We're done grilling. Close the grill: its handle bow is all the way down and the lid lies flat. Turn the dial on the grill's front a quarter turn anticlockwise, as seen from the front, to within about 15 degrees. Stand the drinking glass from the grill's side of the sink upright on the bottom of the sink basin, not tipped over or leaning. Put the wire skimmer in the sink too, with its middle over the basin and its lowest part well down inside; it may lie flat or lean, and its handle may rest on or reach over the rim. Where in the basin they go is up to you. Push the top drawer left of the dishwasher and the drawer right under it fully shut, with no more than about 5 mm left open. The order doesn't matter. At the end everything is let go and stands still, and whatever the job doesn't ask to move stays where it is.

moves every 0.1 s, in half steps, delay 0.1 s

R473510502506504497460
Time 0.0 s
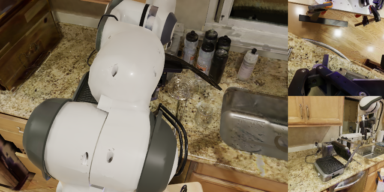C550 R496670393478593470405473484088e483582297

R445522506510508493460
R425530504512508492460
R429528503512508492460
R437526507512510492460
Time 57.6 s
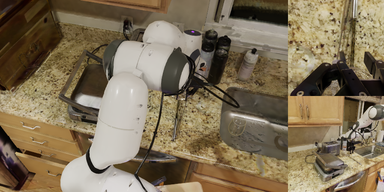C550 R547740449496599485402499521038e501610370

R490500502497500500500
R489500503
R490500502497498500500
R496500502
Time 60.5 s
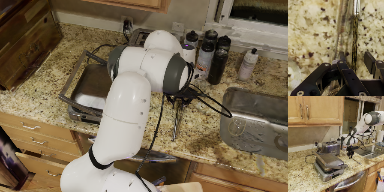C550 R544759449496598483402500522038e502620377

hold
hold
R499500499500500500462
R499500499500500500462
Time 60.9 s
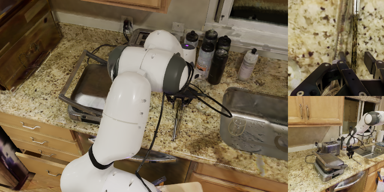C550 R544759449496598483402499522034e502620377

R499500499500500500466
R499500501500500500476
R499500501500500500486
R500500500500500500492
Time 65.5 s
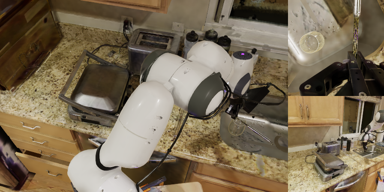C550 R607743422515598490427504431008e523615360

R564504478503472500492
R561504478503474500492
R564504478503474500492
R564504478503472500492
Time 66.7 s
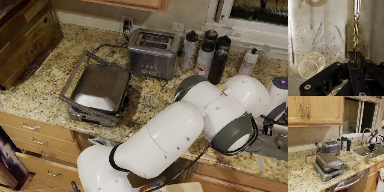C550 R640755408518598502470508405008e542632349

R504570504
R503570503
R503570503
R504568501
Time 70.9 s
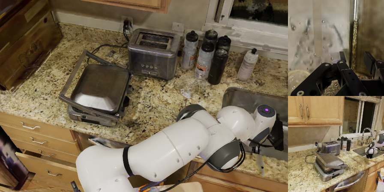C550 R641792410519598503470508405042e547665353

R497398506500500500540
R497392506499500501532
R497392506499500501522
R499392507499500501513
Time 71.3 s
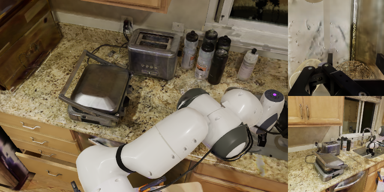C550 R641770412519598502470508405080e545646352

R499394507
R497394509
R497392509
R500392508
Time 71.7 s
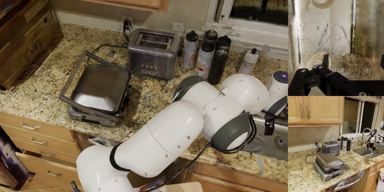C550 R642747414519598502470508405088e541632351

R499394507
R499440504
R497484500
R501514499
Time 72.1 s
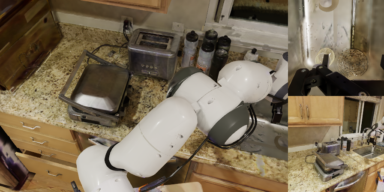C550 R642730415519598502470507405088e538623349

R504508501
R503496500
hold
hold
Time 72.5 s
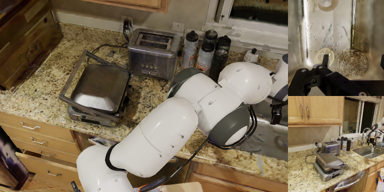C550 R642731415519598502470508405088e538624349

hold
hold
hold
hold
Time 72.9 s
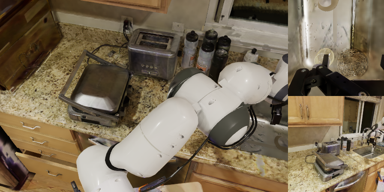C550 R642731415519598502470508405088e538624349

hold
hold
hold
hold
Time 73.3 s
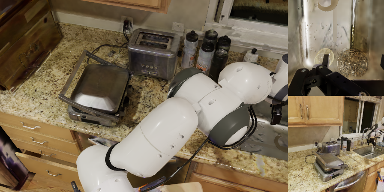C550 R642731415519598502470508405088e538624349

hold
hold
hold
hold
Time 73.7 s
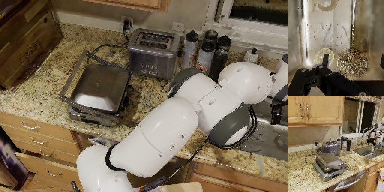C550 R642731415519598502470508405088e538624349

done
